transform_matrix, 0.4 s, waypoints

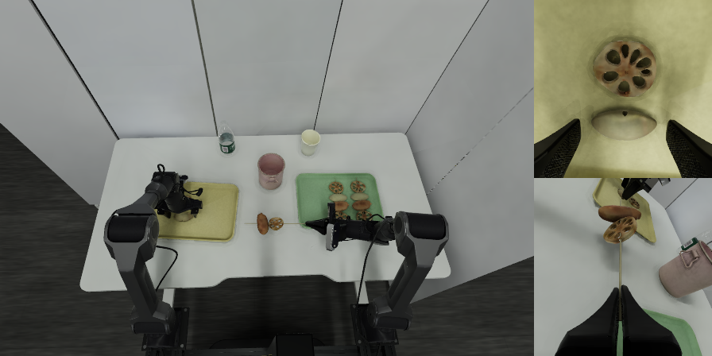R 293 -135 66, 31 86 -39, 80 -2 60, 1. L 352 299 25, -2 0 -100, 0 -100 0, 83. Camera -96 30 1034, 50 -2 -86, -2 -100 2
right matrix: -0.512 0.801 0.311 0.293 0.502 -0.015 0.865 -0.135 0.697 0.599 -0.394 0.066; gripper: 0.001
left matrix: 1.000 0.001 -0.024 0.352 0.001 -1.000 0.002 0.299 -0.024 -0.002 -1.000 0.025; gripper: 0.083

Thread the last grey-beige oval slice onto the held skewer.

right matrix: -0.505 0.806 0.310 0.293 0.500 -0.020 0.866 -0.134 0.703 0.592 -0.393 0.067; gripper: 0.000
left matrix: 1.000 -0.005 -0.022 0.352 -0.005 -1.000 0.004 0.299 -0.022 -0.004 -1.000 0.014
